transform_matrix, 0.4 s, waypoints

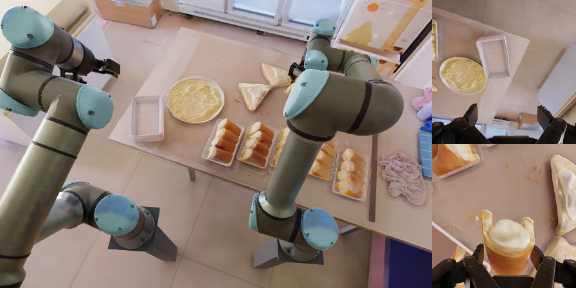R 634 -333 107, -1 0 -100, 64 76 0, 72. L 365 374 422, 48 1 -88, -2 100 0, 88. Camera -173 1 1012, 48 2 -88, 7 -100 1
right matrix: -0.765 0.644 -0.008 0.634 0.644 0.765 0.003 -0.333 0.009 -0.003 -1.000 0.107; gripper: 0.072
left matrix: -0.877 -0.016 0.481 0.365 -0.014 1.000 0.009 0.374 -0.481 0.002 -0.877 0.422; gripper: 0.088

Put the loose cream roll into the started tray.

right matrix: -0.403 0.914 -0.056 0.557 0.891 0.405 0.205 -0.477 0.210 0.033 -0.977 0.117
